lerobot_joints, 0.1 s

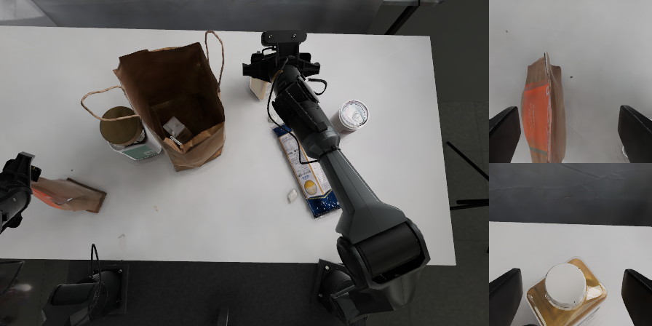R joints 39 117 -94 -33 28 43, 542 -123 185, 76 5 -64, 5 -100 -2, 75. L joints 1 61 -54 22 65 -71, 234 387 212, 34 36 -87, 90 -41 18, 69. Camera 194 -42 747, 17 -2 -99, 1 -100 2
{"right_j1.pos": 38.5, "right_j2.pos": 117.1, "right_j3.pos": -94.2, "right_j4.pos": -33.0, "right_j5.pos": 28.2, "right_j6.pos": 43.3, "right_grip.pos": 75, "left_j1.pos": 1.5, "left_j2.pos": 60.8, "left_j3.pos": -53.9, "left_j4.pos": 21.8, "left_j5.pos": 64.8, "left_j6.pos": -70.6, "left_grip.pos": 69}

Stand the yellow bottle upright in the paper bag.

{"right_j1.pos": 39.1, "right_j2.pos": 118.6, "right_j3.pos": -96.7, "right_j4.pos": -34.0, "right_j5.pos": 29.3, "right_j6.pos": 44.1, "right_grip.pos": 75, "left_j1.pos": 2.5, "left_j2.pos": 62.5, "left_j3.pos": -53.0, "left_j4.pos": 22.0, "left_j5.pos": 65.7, "left_j6.pos": -70.8, "left_grip.pos": 70}
